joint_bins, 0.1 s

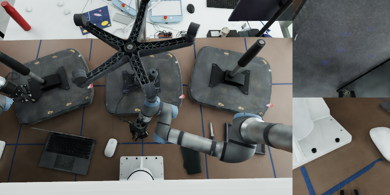R joints 22 -46 70 -54 144 -63, 232 43 20, -57 36 -74, 54 84 0, 18. L joints -77 -100 -60 -112 -167 -72, 488 713 79, -23 -48 -84, 90 -44 0, 16. Camera 124 -29 1131, 32 0 -95, -2 -100 0

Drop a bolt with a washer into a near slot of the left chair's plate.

129 127 131 125 129 127 80 127 128 127 133 128 131 80
